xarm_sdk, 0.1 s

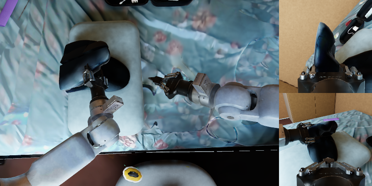R 466 83 319, 43 72 -54, 86 -51 1, 0. L 555 301 260, 94 21 -28, -9 -63 -77, 50. Camera 200 130 1092, 27 -1 -96, -3 -100 0
right.set_servo_cartesian([465.9, 83.5, 319.3, 179.4, -57.1, 59.8])
right.set_gripper_position(0)
left.set_servo_cartesian([555.3, 300.9, 260.3, -110.2, -34.7, -65.5])
left.set_gripper_position(410)

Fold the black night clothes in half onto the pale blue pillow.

right.set_servo_cartesian([459.3, 70.5, 322.6, 179.4, -57.1, 59.5])
left.set_servo_cartesian([556.4, 300.9, 256.4, -109.9, -33.8, -65.3])
left.set_gripper_position(112)
